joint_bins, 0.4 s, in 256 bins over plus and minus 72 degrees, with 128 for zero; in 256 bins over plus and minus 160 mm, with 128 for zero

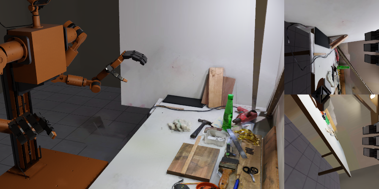R joints 90 -75 -138 -79 -116 113 131, 353 -436 148, 79 0 -62, 0 100 0, 114, tips -129 -30 147, -226 -162 112, -204 -195 108, -176 -221 95. L joints -54 -106 -118 114 -159 -63 -26, 434 424 224, 59 2 -81, 54 74 41, 121, tips -132 37 143, -216 178 107, -191 209 105, -161 233 94. Torso joints 556. Base. Camera 1254 -1553 861, -33 88 -34, 94 35 0

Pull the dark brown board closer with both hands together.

128 128 128 128 128 128 128 255 128 128 128 128 128 128 128 128 128 128 128 128 128 128 128 128 128 128 128 255 128 128 128 128 128 128 128 128 128 128 128 128 128 143 123 128
